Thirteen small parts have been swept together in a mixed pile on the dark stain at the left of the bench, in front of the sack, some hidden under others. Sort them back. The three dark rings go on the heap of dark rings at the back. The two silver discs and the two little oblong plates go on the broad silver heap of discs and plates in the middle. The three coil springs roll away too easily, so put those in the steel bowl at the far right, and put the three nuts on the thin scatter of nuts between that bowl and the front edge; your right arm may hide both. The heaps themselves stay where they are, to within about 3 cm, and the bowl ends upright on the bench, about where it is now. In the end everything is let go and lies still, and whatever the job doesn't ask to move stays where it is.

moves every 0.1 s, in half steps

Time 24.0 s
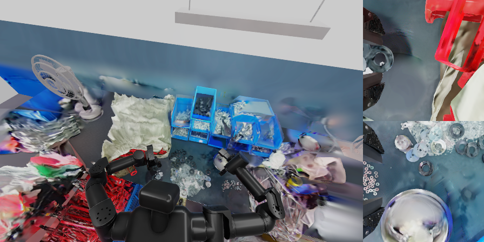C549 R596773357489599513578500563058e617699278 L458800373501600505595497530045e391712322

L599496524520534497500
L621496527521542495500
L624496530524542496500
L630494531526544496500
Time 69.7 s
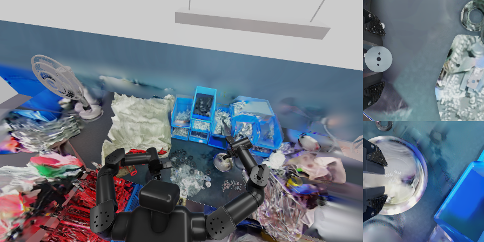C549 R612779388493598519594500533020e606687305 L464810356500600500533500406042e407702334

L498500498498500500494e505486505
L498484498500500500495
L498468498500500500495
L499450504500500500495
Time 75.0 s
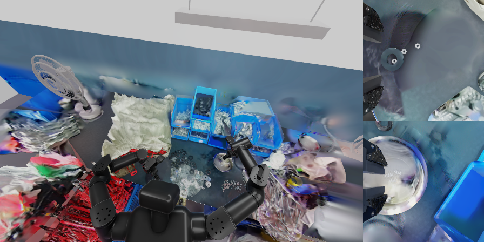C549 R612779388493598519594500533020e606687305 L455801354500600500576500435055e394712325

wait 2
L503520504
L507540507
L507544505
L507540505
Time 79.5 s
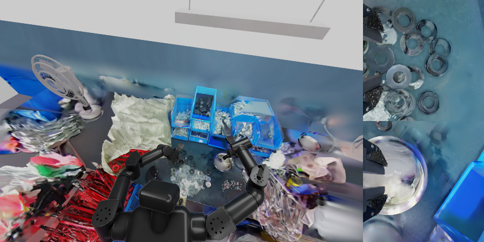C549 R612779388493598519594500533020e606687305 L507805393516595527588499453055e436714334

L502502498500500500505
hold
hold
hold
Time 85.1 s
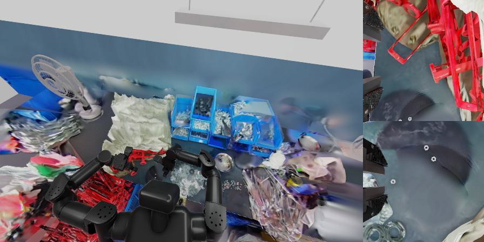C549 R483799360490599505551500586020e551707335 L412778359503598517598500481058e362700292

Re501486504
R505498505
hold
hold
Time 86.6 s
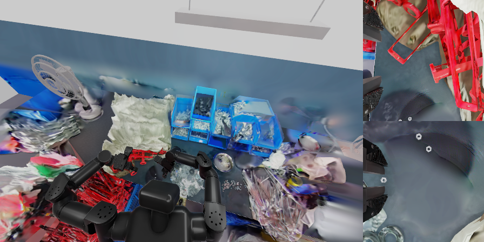C549 R482808362492599507558499581020e548710334 L412778359503598517598500481058e362700292

R498510498500500500494
R497504496500500500494
R498500498500500500486
R498500498500500500489
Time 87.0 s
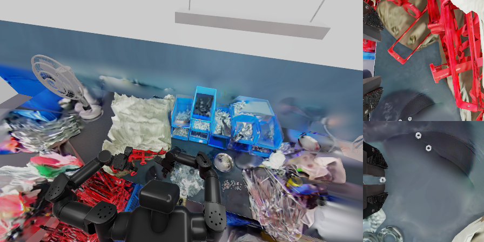C549 R482808362492599507559499581010e548711334 L412778359503598517598500481058e362700292

R498500498500500500493
hold
R498482498
R498466498
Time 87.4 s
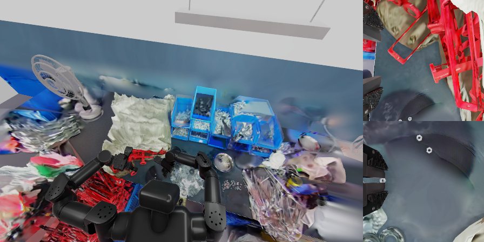C549 R481807361492600506559500581008e548710334 L412778359503598517598500481058e362700292

R499450504
R501444506
R501464506
R501486506
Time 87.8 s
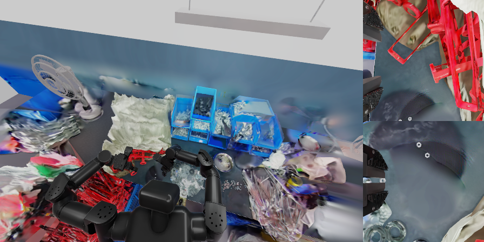C549 R481799362492599506559500581008e550706335 L412778359503598517598500481058e362700292

hold
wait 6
R520500497
R538498494
R573498489500502502500
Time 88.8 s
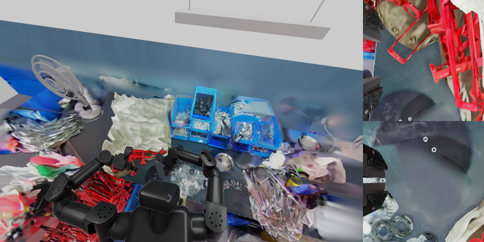C549 R487798361492599507559499581008e557706334 L412778359503598517598500481058e362700292

R598498479501502504500
R624498478503504504500
R627494471
R633494470501502504500
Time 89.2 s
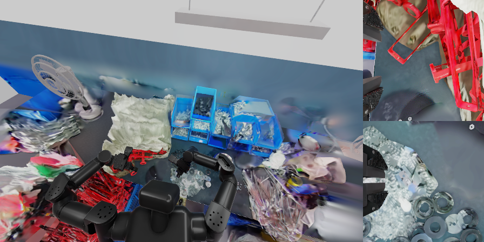C549 R514797358490599509561499579008e581705325 L412778359503598517598500481058e362700292

R633494468501504504500
R633496468
R631494470501502504500
R631494472501504504500
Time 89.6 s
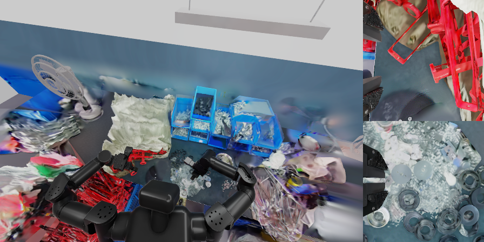C549 R542796353489599510563499578008e603701308 L412778359503598517598500481058e362700292

R633494470503504504500
R631494470503504504500
R632496466
R633496470501504504500
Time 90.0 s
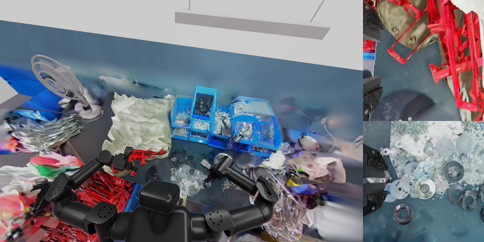C549 R571795348487598512565499576008e616694285 L412778359503598517598500481058e362700292

R633496472501504504500
R635498472500506502500
R635498472500506502500
R620512474500506502500
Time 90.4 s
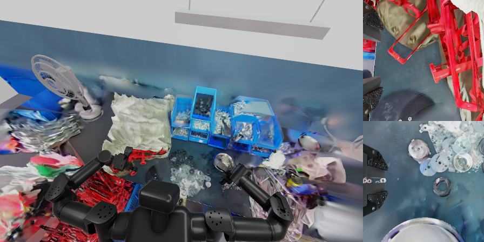C549 R598794344486598514567499574008e620689268 L412778359503598517598500481058e362700292

R602526477
R562544483
R539558488
R511558492
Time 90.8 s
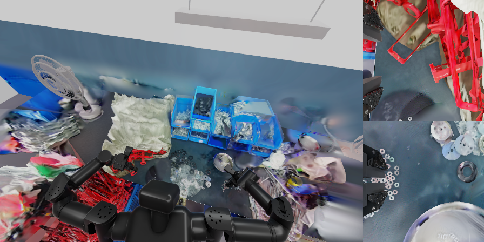C549 R610802342485598515568499573008e620689265 L412778359503598517598500481058e362700292

R505548493
R499526496498500502513
R499510496500500502513
R500504498500500500510
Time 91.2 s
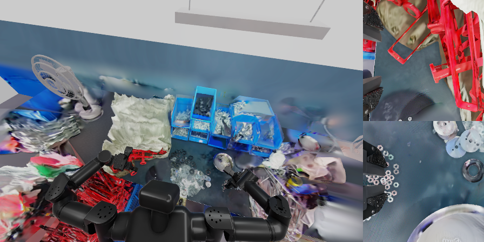C549 R610806342485598515568499573017e620690267 L412778359503598517598500481058e362700292

R499504496498500500505
hold
hold
hold
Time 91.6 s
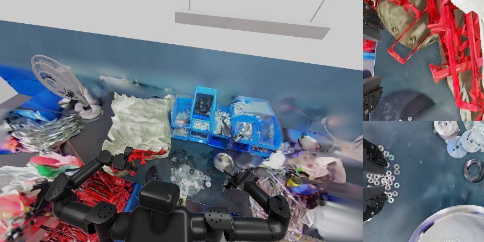C549 R610807341485598514568500573020e620690267 L412778359503598517598500481058e362700292

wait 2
R500474500
R498450500
R463432512504502499500
R424430517504504501500
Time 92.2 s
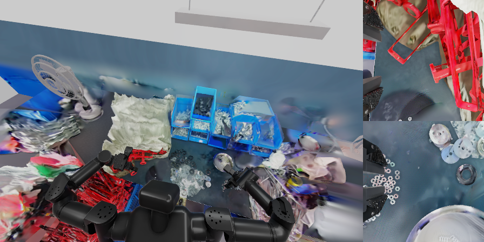C549 R605798340485598514570501571020e620688265 L412778359503598517598500481058e362700292

R384454521505502503500
R370480523
R360494521504498501500
R364494522
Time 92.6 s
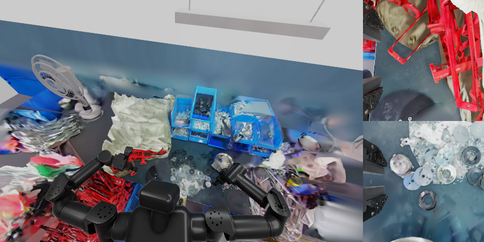C549 R579794344483597516572501570020e619691274 L412778359503598517598500481058e362700292

R367496520502502500500
R366496522
R370496523504500499500
R370498523504502501500e459552581
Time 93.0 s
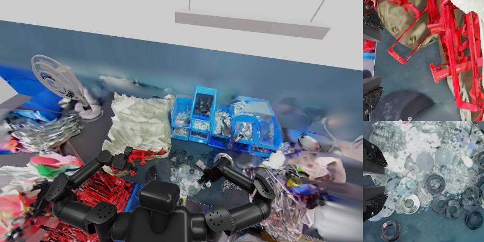C549 R551794348484597518573500569020e612697293 L412778359503598517598500481058e362700292

R369500519e449562578
R367500518502502502500
R367500520502502502500
R367502520502504502500
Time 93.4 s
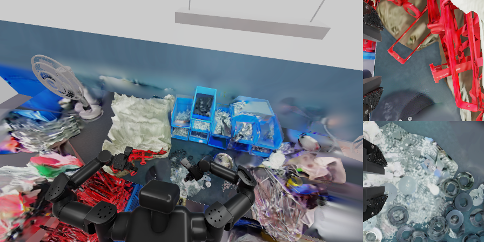C549 R523794351483597519574500567020e599707309 L412778359503598517598500481058e362700292

R369502517
R369500519502502502500
R370500521e401540555
R370500521502504502500e392540548
